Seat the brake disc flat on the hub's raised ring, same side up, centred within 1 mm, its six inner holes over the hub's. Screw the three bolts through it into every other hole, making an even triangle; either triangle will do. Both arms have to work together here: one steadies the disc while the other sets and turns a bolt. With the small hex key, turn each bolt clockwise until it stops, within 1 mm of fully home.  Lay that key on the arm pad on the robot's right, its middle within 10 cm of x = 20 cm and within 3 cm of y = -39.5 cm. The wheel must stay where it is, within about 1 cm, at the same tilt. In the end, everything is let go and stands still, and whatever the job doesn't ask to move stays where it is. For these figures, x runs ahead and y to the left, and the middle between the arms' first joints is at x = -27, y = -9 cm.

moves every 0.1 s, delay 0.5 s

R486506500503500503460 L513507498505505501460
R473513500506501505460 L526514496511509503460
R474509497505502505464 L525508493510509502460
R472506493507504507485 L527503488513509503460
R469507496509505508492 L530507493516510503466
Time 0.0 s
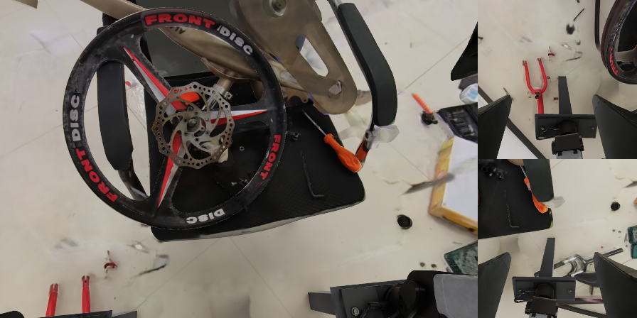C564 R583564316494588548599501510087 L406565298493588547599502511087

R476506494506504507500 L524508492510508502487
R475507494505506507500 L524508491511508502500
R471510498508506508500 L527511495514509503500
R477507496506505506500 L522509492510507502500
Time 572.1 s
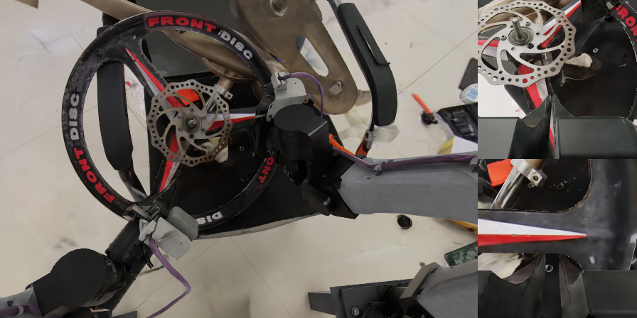C564 R513627331462541583593518533014 L479613297549504587573552457002

R504477512506505504500
R504478512505505504500
R503479512505505504500
R502480511505505504500
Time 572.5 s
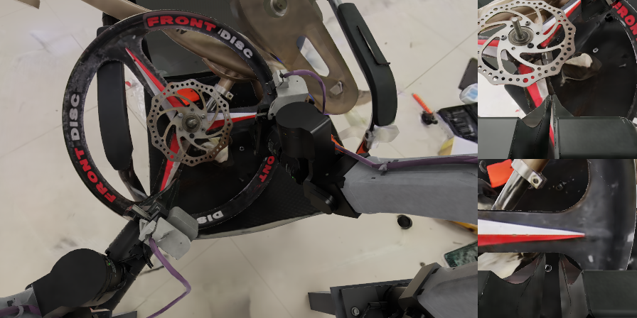C564 R514625331462541583593518533014 L479613297549504587573552457002

R501482510505505503500
R501484509504504503500
R500486507503503503500
R500489505502502502500
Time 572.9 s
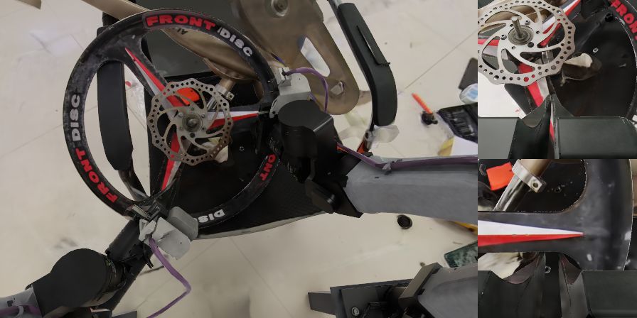C564 R515624331463540584593518533014 L479613297549504587573552457002

R499491505502502502500
R498494504
R496514492496497499500
R492538479490492495500
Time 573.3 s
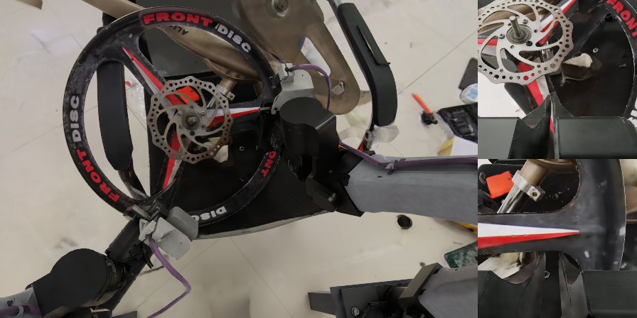C564 R515622333465538586594518531014 L479613297549504587573552457002

R492540478490491494500
R493537480490492495500
R494530484492493496500
R494515490496495499500
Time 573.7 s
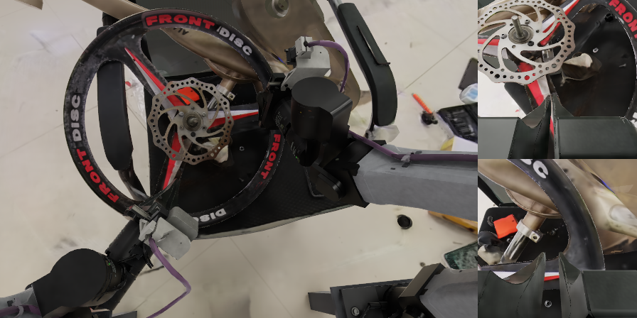C564 R517609340471525592595522524014 L479613297549504587573552457002

R496505495
R498504497
R498503497
R498503497
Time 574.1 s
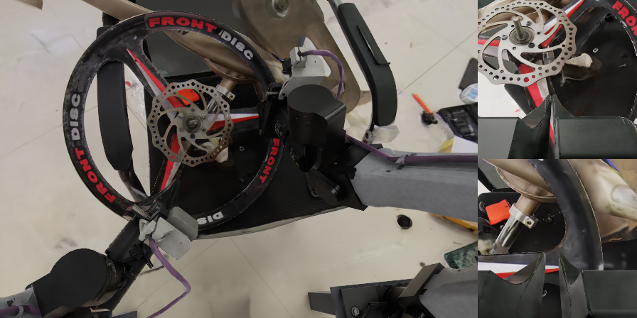C564 R517618336468533589595519527014 L479613297549504587573552457002

R498503497
R499498499500500500500
R500493500501500501500
R499490501502500502500
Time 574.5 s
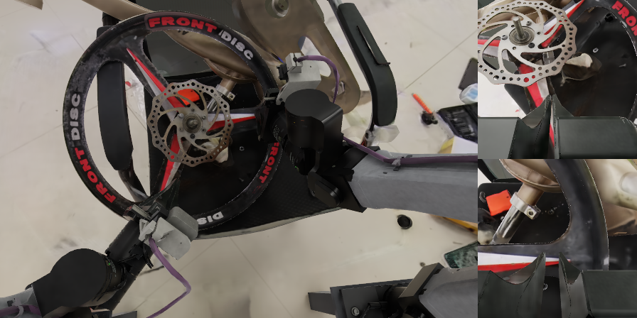C564 R516618336468533589594519527014 L479613297549504587573552457002

R499487501502500502500
R502478495502500502500
R504469489502499502500
R504467494504501503500
R504468502506502504500
R504479505505503503500
R505484506504503502500
R505484506504504502500
R505483506504504502500
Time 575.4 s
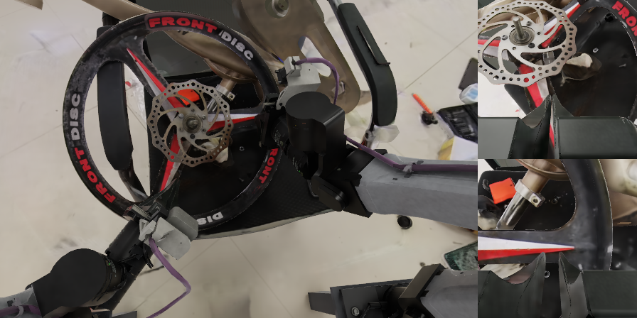C564 R516615331464536586593519531014 L479613297549504587573552457002

R505484506504503502500
R505487506503503501500
R504493505502503501500
R502496503
R501496503
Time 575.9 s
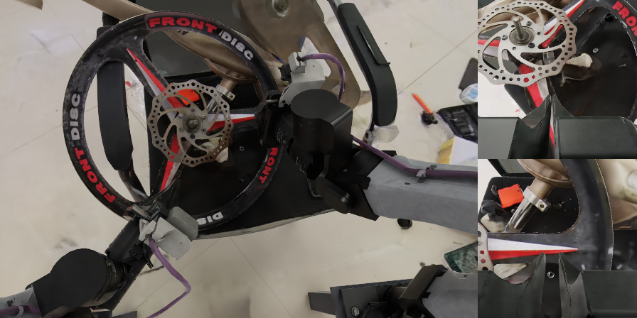C564 R516614331464534587593520531014 L479613297549504587573552457002

R500497502
R499497502
R499497502
R498497502
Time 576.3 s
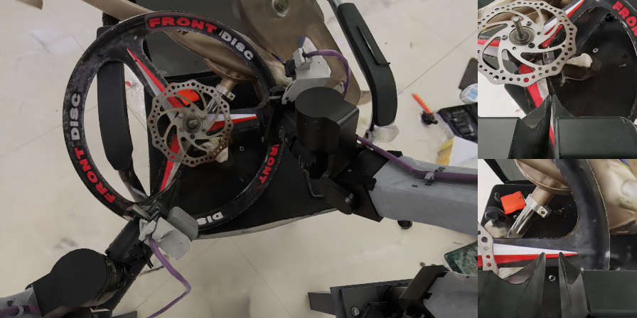C564 R517611332465532588593520530014 L479613297549504587573552457002

R498497501
R499497501
R499497502
R499497501
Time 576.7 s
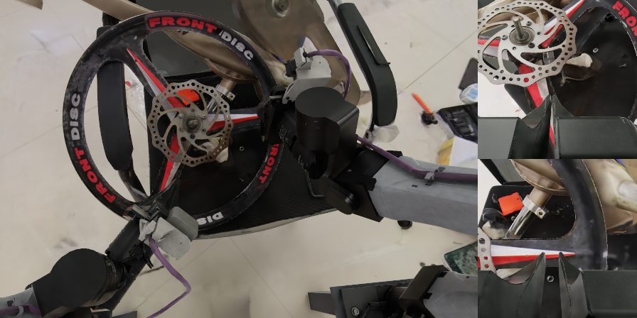C564 R517611332465532588593521529014 L479613297549504587573552457002

R499498501
R499498501
R499498501
R499498501
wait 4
R500499499500495494540
R501497499500491489540
R501496497501487484531
R500494497502484482510
R498496496503483481505
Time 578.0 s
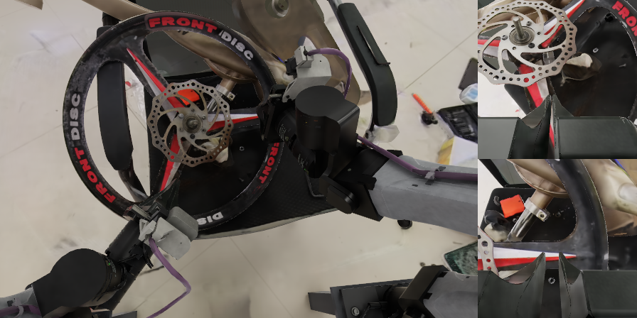C564 R517611332465531588593521529014 L479613297549504587573552457002

R498496496503482480500
R498497495502481480500
R499497495503481480500
R498496496503480482500
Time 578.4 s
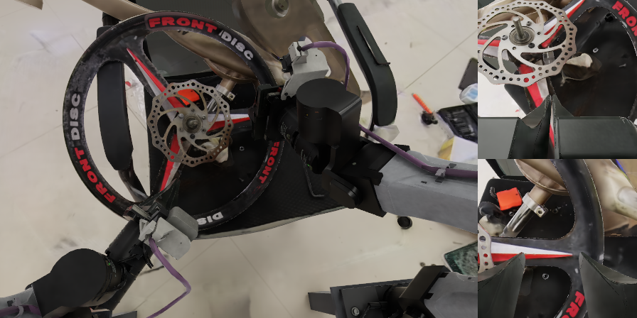C564 R517610332463537585593510536062 L479613297549504587573552457002

R498497496503480482500
R497498497504479482500
R496498496504478483500
R496499496504478484500
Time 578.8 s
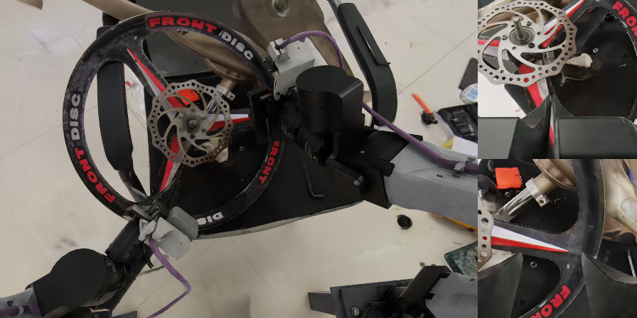C564 R517609330457544579586493551062 L479613297549504587573552457002

R497500497504477484500
R496502497504477484500
R496504497503476484500
R495506497503476485500
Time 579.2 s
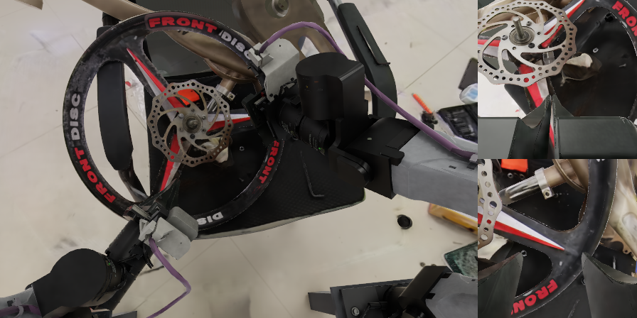C564 R517608329452551571573478565062 L479613297549504587573552457002

R494509497503476485500
R494513497502475486500
R494515497502475486500
R494515498503474487500
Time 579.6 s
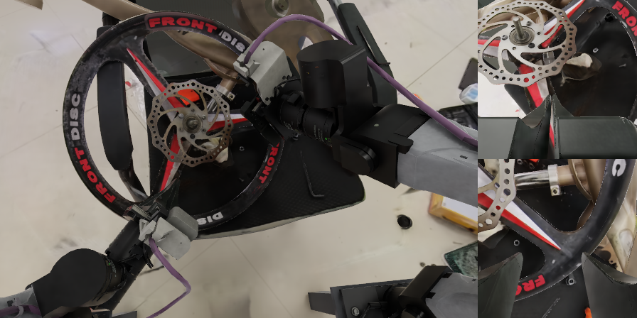C564 R517607329447557563555466576062 L479613297549504587573552457002

R493515497503473489500
R493515497503473489500
R492515497503473490500
R491515497503473490500
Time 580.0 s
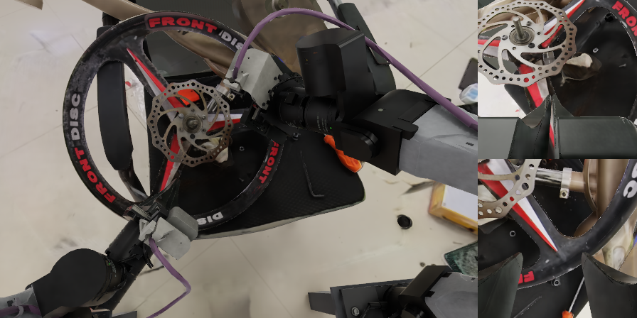C564 R516607329443562554533457584062 L479613297549504587573552457002

R492515497502473491500
R494513497501479494500
R495511497501486497500
R496510496499491498500
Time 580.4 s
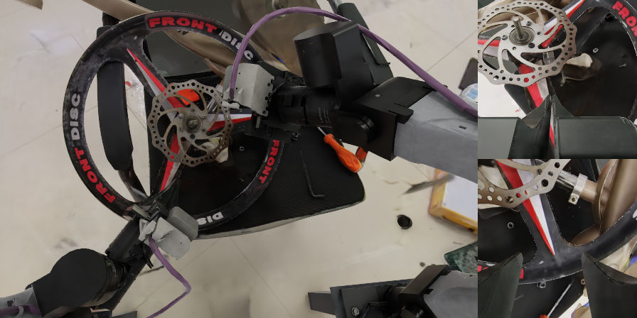C564 R515609329439566543508452587062 L479613297549504587573552457002

R497511496498494499500
R498511496497495499500
R499512496497496499500
R499510497497497499500
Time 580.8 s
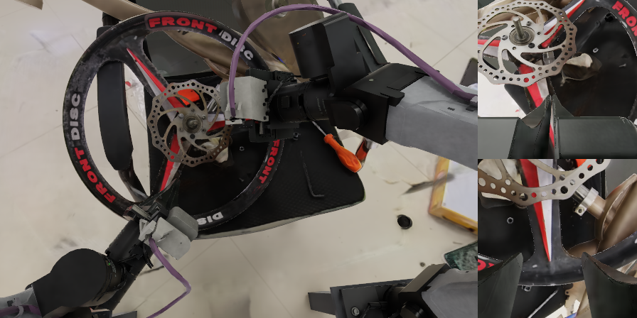C564 R514610329436569533488448585062 L479613297549504587573552457002

R500506497
R500503498
hold
hold
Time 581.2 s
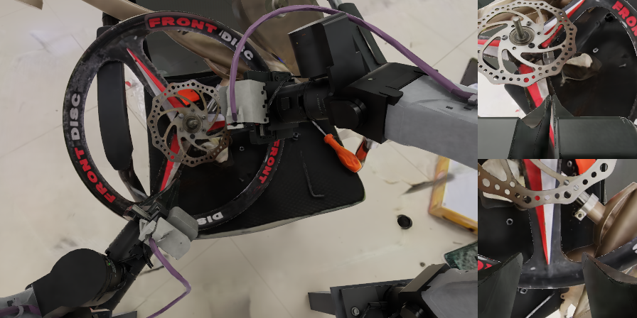C564 R513611329435570531484448584062 L479613297549504587573552457002

hold
R498504503
R496508505
R494512506
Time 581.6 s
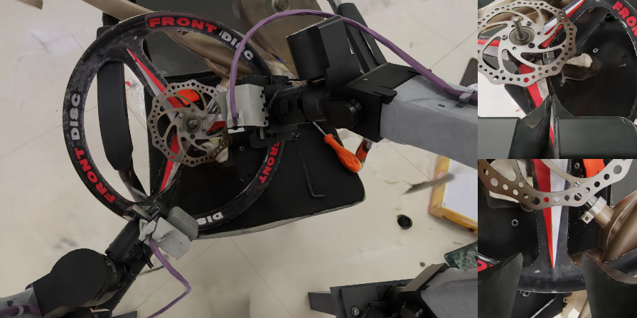C564 R513613328435571528483450585062 L479613297549504587573552457002

R492512506501499501500
R492513506
R492513505
R495511502
R495509502
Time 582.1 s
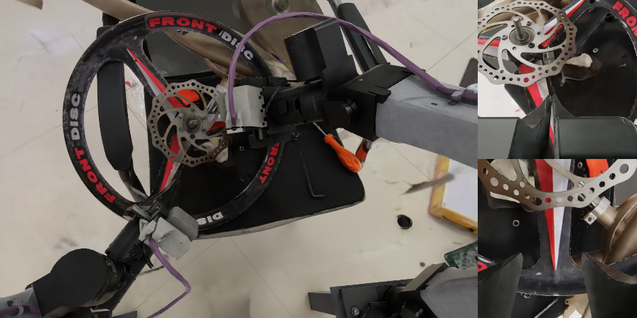C564 R512615329435571528482451585062 L479613297549504587573552457002

R495506502
R495508502
R495506501
R495507501
